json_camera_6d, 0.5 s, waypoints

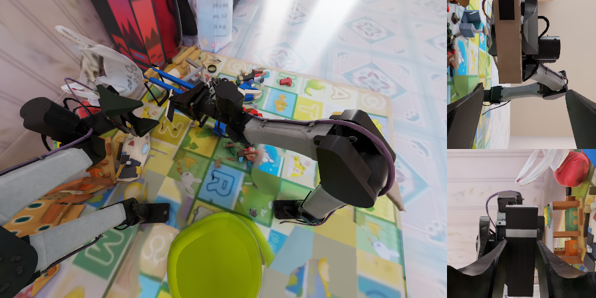R -158 -157 416, -87 -45 19, 1 37 93, 30. L -229 -106 375, 85 -48 20, 2 -35 -94, 86. Camera 571, 2 -34 -94
{"right": {"position": [-0.158, -0.157, 0.416], "rotation": [0.489, -0.812, 0.318, 0.006, 0.368, 0.930], "gripper": 0.030}, "left": {"position": [-0.229, -0.106, 0.375], "rotation": [-0.521, -0.803, 0.289, 0.019, -0.349, -0.937], "gripper": 0.086}}

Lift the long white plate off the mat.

{"right": {"position": [-0.156, -0.158, 0.406], "rotation": [0.490, -0.814, 0.313, -0.009, 0.355, 0.935], "gripper": 0.000}, "left": {"position": [-0.219, -0.109, 0.379], "rotation": [-0.524, -0.801, 0.291, 0.018, -0.352, -0.936], "gripper": 0.087}}
